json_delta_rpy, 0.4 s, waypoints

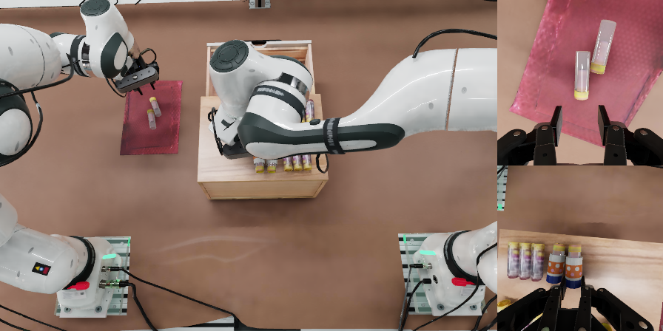R 275 21 234, -9 -13 -99, -9 99 -13, 28. L 550 387 94, -2 -2 -100, -41 91 -1, 41. Camera -50 27 1046, 32 2 -95, -1 -100 -3

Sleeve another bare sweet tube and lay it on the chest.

{"right": {"position": {"x": 0.2, "y": 14.0, "z": -4.0}, "rotation": {"roll": 1.1, "pitch": 1.6, "yaw": 1.2}, "grip": 0.44}, "left": {"position": {"x": 4.1, "y": 3.9, "z": -24.0}, "rotation": {"roll": 1.4, "pitch": -0.8, "yaw": -2.3}}}
